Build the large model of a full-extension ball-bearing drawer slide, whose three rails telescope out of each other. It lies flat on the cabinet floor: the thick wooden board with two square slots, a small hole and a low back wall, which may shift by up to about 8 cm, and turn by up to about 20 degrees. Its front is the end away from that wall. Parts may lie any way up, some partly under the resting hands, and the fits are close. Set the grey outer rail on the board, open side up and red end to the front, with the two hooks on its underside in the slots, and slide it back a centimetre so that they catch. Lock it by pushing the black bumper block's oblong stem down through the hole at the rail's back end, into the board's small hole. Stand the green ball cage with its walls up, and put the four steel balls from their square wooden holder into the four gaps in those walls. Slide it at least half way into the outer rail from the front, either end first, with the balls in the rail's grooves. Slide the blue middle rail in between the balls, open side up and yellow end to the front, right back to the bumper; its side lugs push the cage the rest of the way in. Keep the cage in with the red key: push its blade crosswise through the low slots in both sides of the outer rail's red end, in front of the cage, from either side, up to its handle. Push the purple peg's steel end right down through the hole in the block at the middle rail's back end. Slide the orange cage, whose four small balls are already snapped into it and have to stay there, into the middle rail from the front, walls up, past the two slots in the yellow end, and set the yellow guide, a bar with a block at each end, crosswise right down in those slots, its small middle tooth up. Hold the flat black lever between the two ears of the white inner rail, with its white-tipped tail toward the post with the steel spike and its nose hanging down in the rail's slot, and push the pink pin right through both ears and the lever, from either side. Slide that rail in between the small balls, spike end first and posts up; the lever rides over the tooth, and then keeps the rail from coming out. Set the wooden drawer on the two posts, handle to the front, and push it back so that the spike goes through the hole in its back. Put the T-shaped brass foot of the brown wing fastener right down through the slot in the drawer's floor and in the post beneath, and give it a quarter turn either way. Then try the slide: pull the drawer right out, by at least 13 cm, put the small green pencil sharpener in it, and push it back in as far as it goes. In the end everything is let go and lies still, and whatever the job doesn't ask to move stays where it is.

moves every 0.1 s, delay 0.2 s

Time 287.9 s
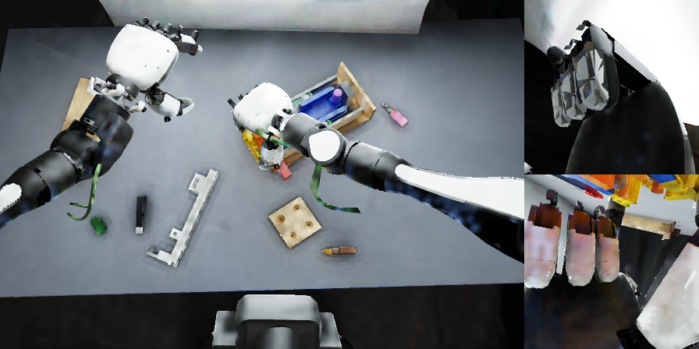C573 R494704328448580470550500413067 L467670348579561512525452584072

R499501499
R499501499
R499501499
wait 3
R499500499500500500528
R499500499500500500528
R499500499500500500523
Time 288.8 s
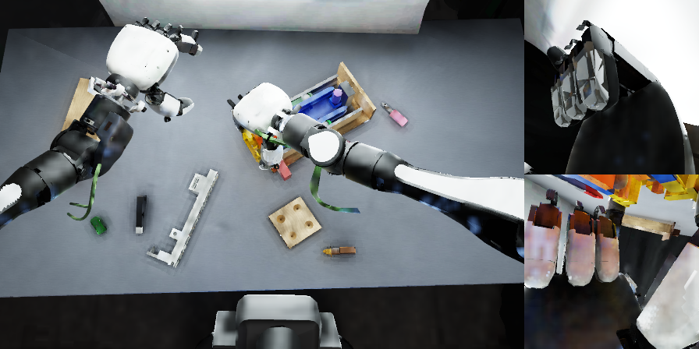C573 R494704328448580470550500414067 L467670348579561512525452584072

R500500500500500500513
R500499501500500500508
R500499501500500500506
R499499500500500501505
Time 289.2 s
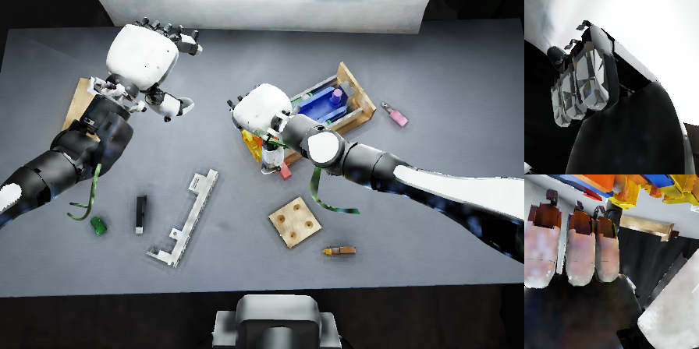C573 R494705327449580470551500414083 L467670348579561512525452584072

R500499500500500501505
hold
R501488501
R500476500
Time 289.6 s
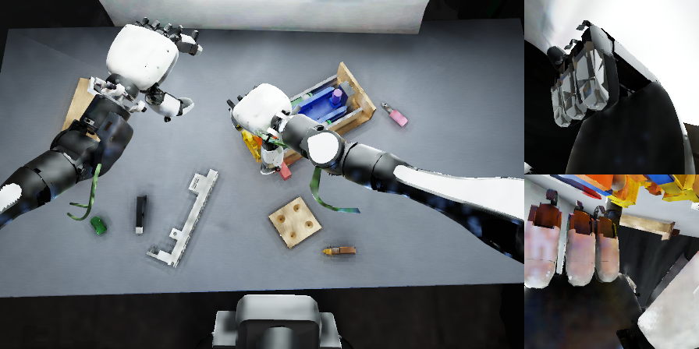C573 R493704327448580470551500414084 L467670348579561512525452584072

R498467505499501504500
R500466512500502506500
R506472519502501506500
R510476523504499506500
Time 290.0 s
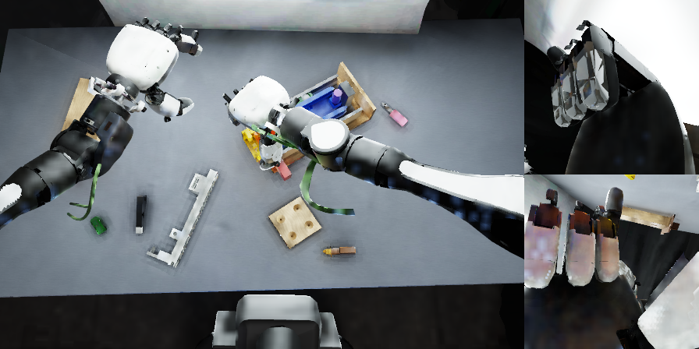C573 R493696328449580470552502415085 L467670348579561512525452584072

R517482523504498502500
R523486523504498499500
R525490519501500499500 L507487502502502497500
R525493515499501498500 L514474505504503495500
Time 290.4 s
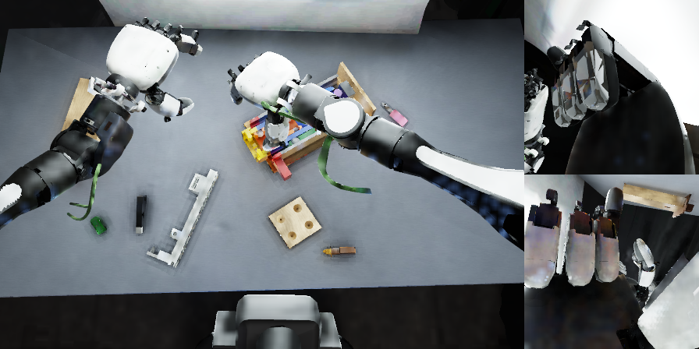C573 R495688335444578471553507416085 L467670348579561512525452584072

R520495511 L513473506505502496500
R523497511498502496500 L519483495500507496494
R527497512497503495500 L526492483496512497494
R527499513500502493500 L522497484497511500500
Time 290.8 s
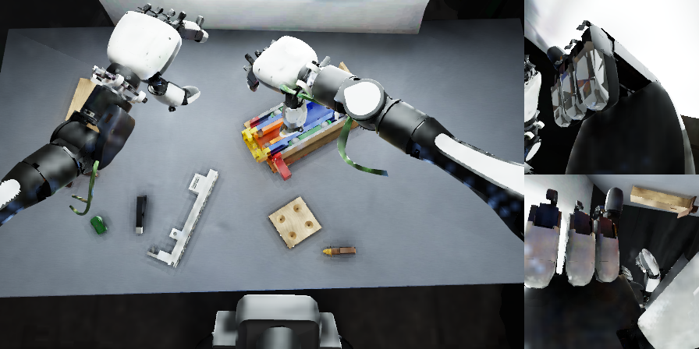C573 R502685339444577470553505415085 L471662349583555511525447581072

R518499510502502495500 L518505481495510502500
R508500504 L516514476492511504500
R503501501 L512514480493509504500
L506517481493507506500
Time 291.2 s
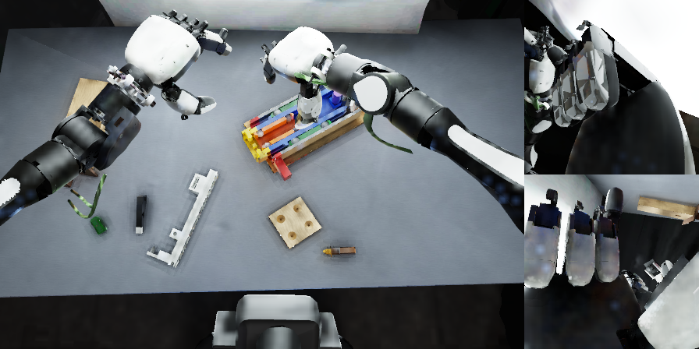C573 R510684343448580470550501413085 L480662341584554493537453580069

L504522477491507507500
L503521479492506507500
L499522480492504507494
L496526478490504508494
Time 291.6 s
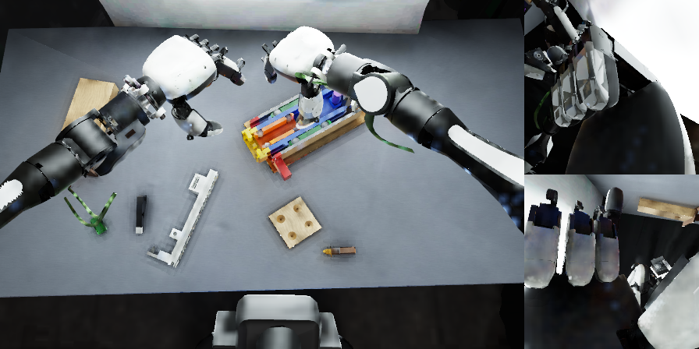C573 R510684343448580470550501413085 L483669333579558477548465580069

L496524480491503508500
L492524482492502510500
L490526480490501510500
L490524483492501509500
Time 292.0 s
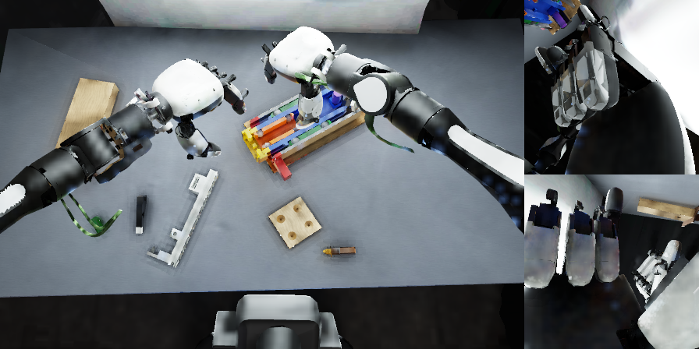C573 R510684343448580470550501413085 L483678325572561466555481582064

L486524486493499510500
L483525485492497512500
L485521488494497510500
L483519493497496511494
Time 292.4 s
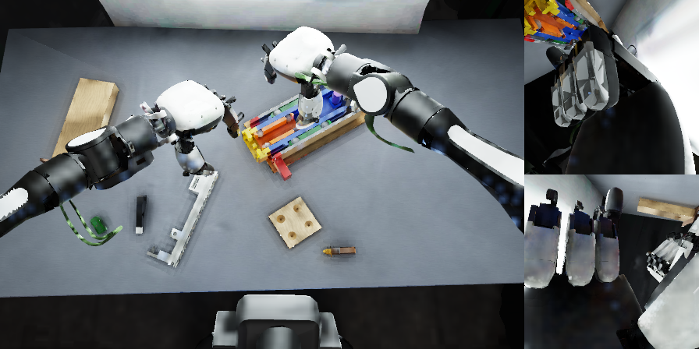C573 R510684343448580470550501413085 L478688318565564458555499584064

L480520494497492511494
L479518498499490510495
L482514503502490508500
L487507509508492506500
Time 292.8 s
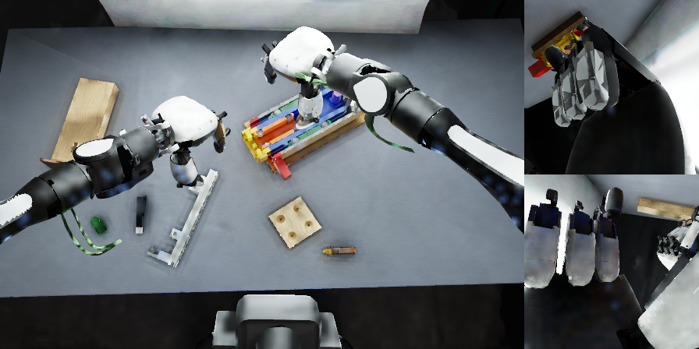C573 R510684343448580470550501413085 L472696315559570459547512588060

L489503513513494505500
L496498513515496501500
L500496512515498499500
L499504498511502499500
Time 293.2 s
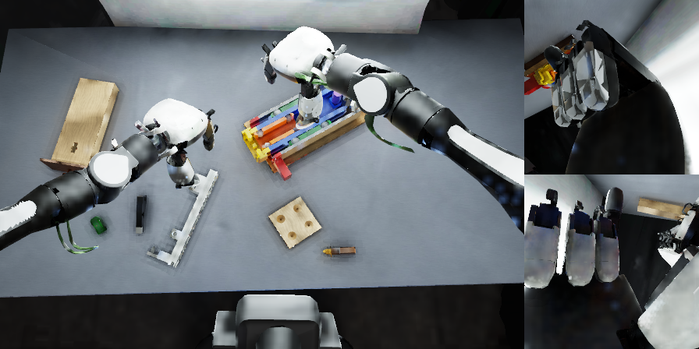C573 R510684343448580470550501413085 L468698318562574472534508594059

L499512486506504498500
L497512486504504501500
L495510490501503503500
L495508493
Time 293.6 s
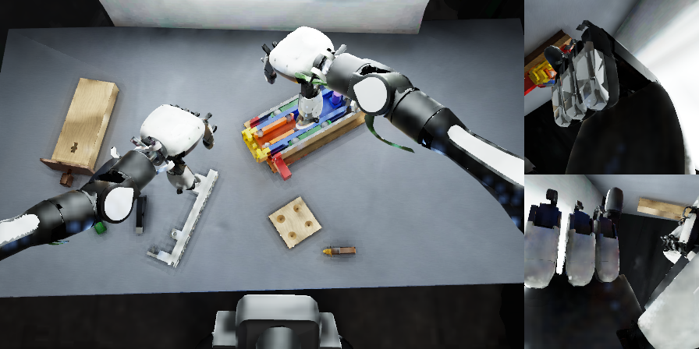C573 R510684343448580470550501413085 L468701316564574480534496594059

L494508492498500502500
L494508493498500502500
L497506494
L496505495499500501500
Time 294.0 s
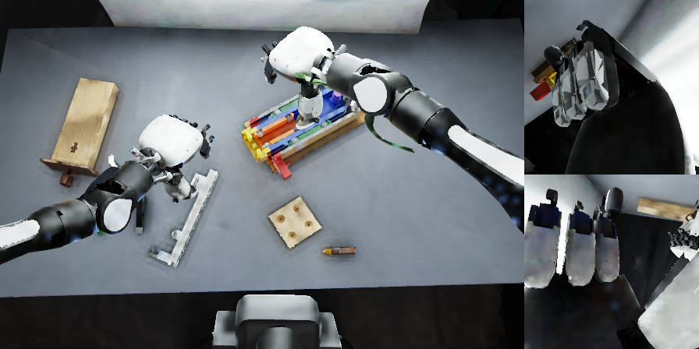C573 R510684343448580470550501413085 L466704314561576479536497593059

L496505495499501502500
L497504495
L497505495499500501500
L498503497
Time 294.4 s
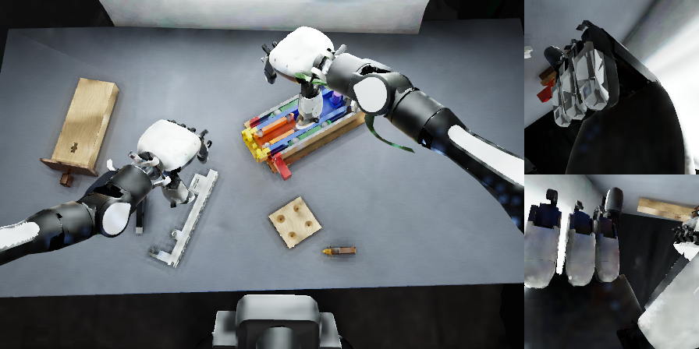C573 R510684343448580470550501413085 L464706312560577477536499593059

hold
hold
hold
L501505500500501500500
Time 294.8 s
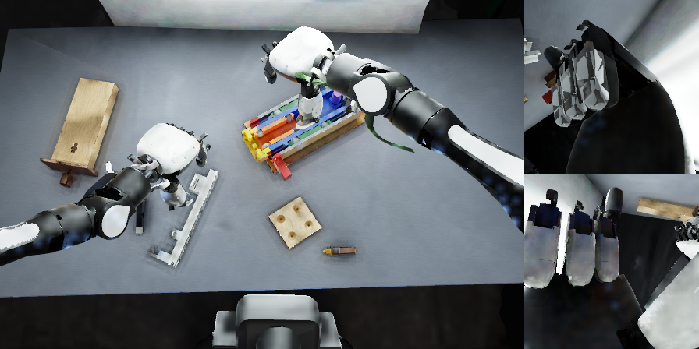C573 R510684343448580470550501413085 L464707311559577477537500593059

L502510500499502499500
L502509499
L499509501
L499508501
L500508501
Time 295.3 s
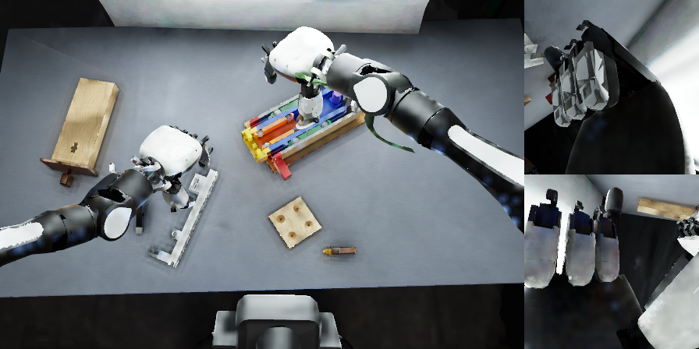C573 R510684343448580470550501413085 L464709310560576475538500592059

L500508501
L500509500
L500509500
L500506501
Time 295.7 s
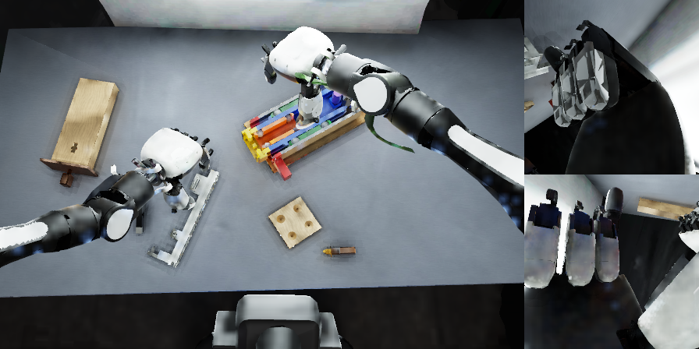C573 R510684343448580470550501413085 L464712310560576475538501592059

L501503501501501500460
L500501501501500501460
L500500500500500501460
L500500500500500500470
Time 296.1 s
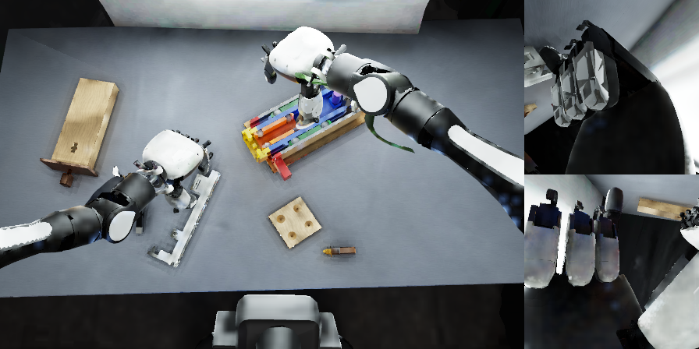C573 R510684343448580470550501413085 L464714310560576475539500592040

L499500501500500500470
L499500501500500500470
hold
hold
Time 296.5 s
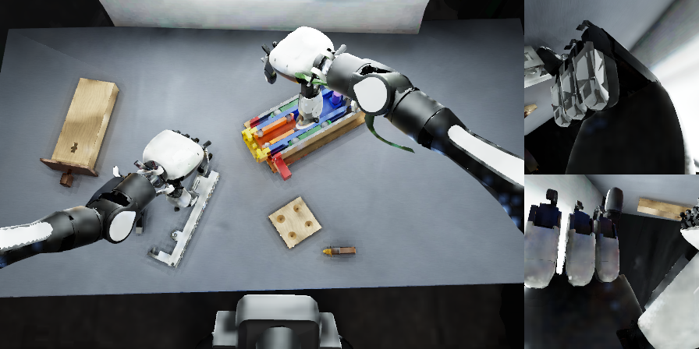C573 R510684343448580470550501413085 L464714310559576475539500592035

hold
hold
L502496500503500507490
L505492500506501513490
L510491496506501513490
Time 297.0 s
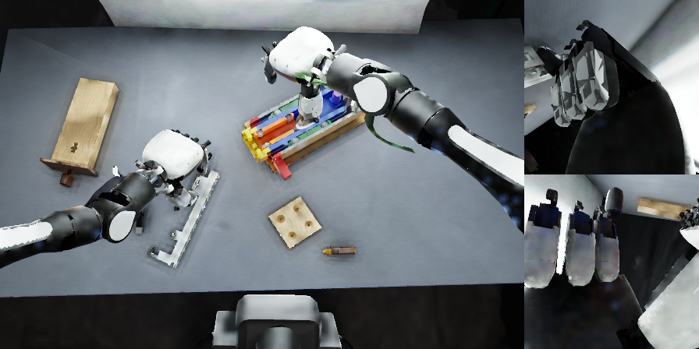C573 R510684343448580470550501413085 L464714311557578476538500592035

L513493493505500512490
L513494494505499512490
L515495493505500512490
L515496493505500512490
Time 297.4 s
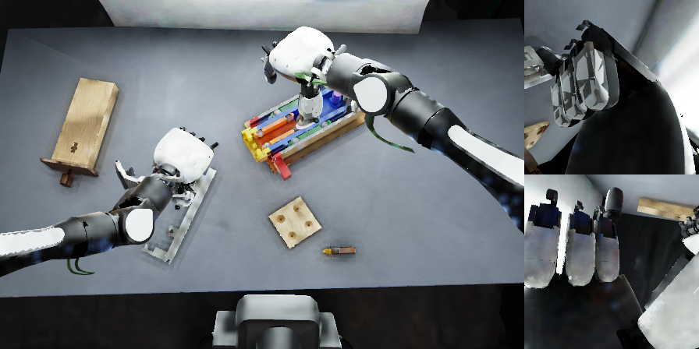C573 R510684343448580470550501413085 L463712312535592485541500591035

L515496493506500512490
L515497493506500513490
L515498492506501514490
L515498493506501513490
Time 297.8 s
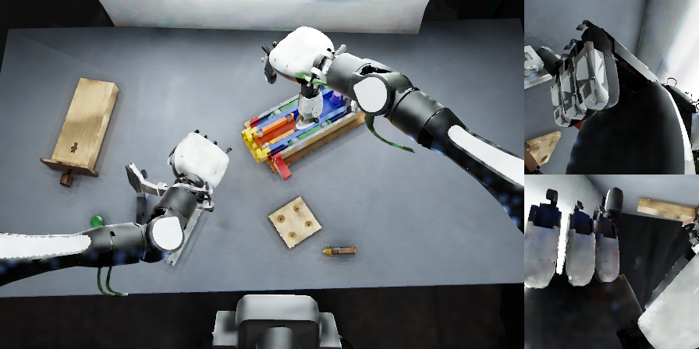C573 R510684343448580470550501413085 L465710311514599494541500591035

L515499493506501513490
L514500493507501514490
L514502492506501515490
L514502492506501515490
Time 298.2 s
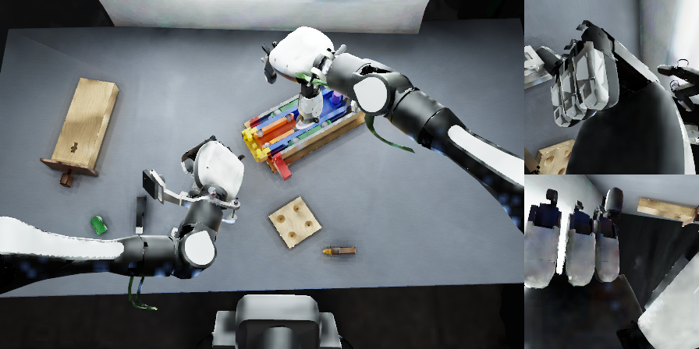C573 R510684343448580470550501413085 L468708309492600504542500591035

L514502493507501514490
L513502493508502514490
L513502493508502515490
L513503493507501515490
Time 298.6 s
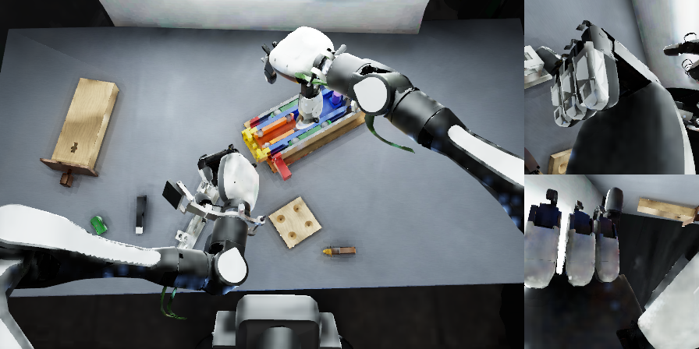C573 R510684343448580470550501413085 L471708308470594514543500590035

L513503493507501514490
L513504493508501514490
L512505493508501515490
L509504495504501509490
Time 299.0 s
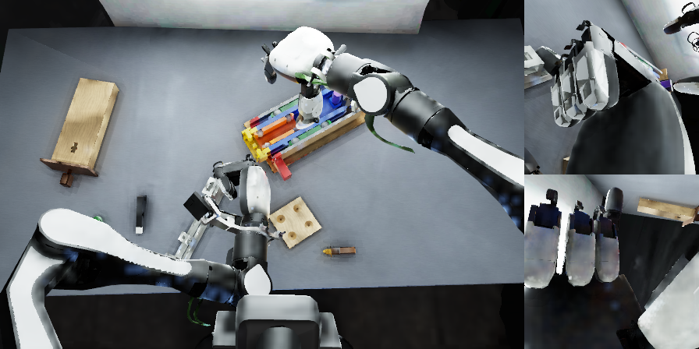C573 R510684343448580470550501413085 L474708306450583525545500589035

L510504495505501509490
L508503495507501512490
L507504495504501508490
L505504495
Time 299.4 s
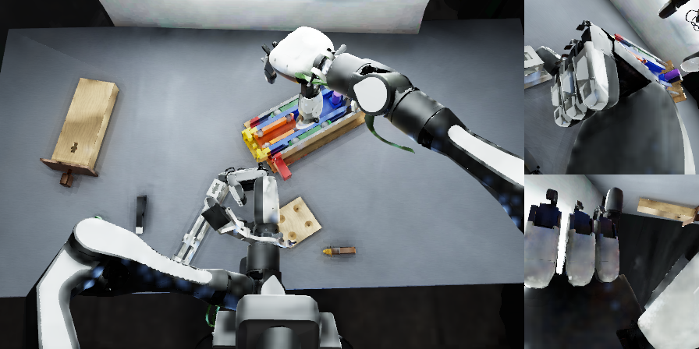C573 R510684343448580470550501413085 L476708305437570533546500589035

L503502498
hold
L501502499
L501502499
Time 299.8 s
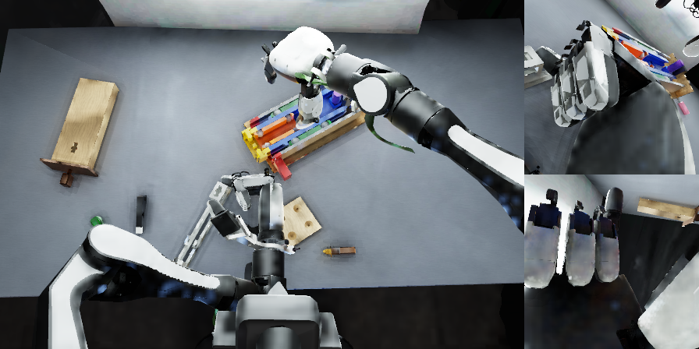C573 R510684343448580470550501413085 L477709304433566535547500588035

hold
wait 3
L501501499500500500524
L500500500500500500524
L500500500500500500520
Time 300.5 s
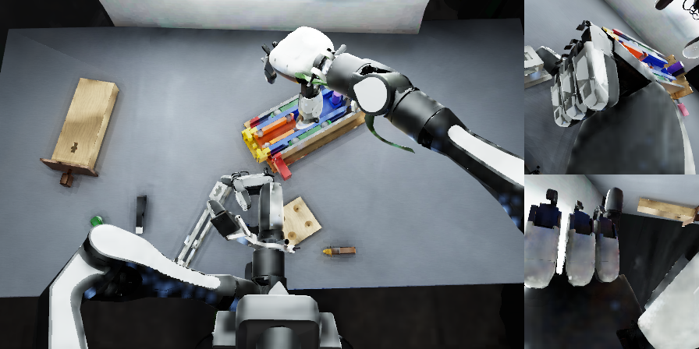C573 R510684343448580470550501413085 L477709304433566535546500589035

L499498501500500502511
L498498501500500501508
L498499500500500501506
L499499500500500501505
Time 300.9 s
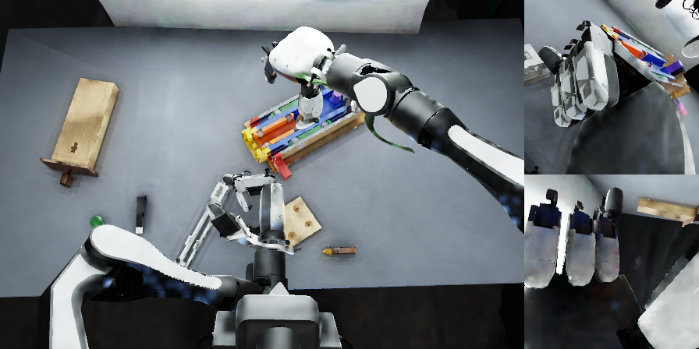C573 R510684343448580470550501413085 L478709304434567535546499589046

L499499500500500500505
L500500500500500500505
L503491499499503500500
L507482496498505499500
